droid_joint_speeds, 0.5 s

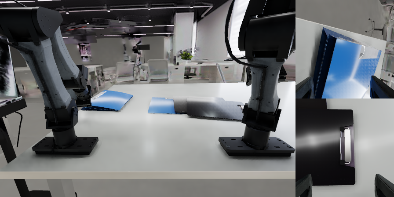R joints -43 52 45 -48 -20 -26, 215 -435 174, 62 -12 -78, -20 -98 0, 71. L joints 7 74 17 21 -11 -94, 320 384 75, 77 29 -56, 55 14 83, 64. Camera -408 8 307, 95 5 -30, 4 -100 -3

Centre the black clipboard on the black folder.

[0.00, 0.00, 0.00, 0.00, 0.00, 0.00, 0.26, 0.00, -0.08, 0.02, -0.10, 0.00, 0.00, 0.34]
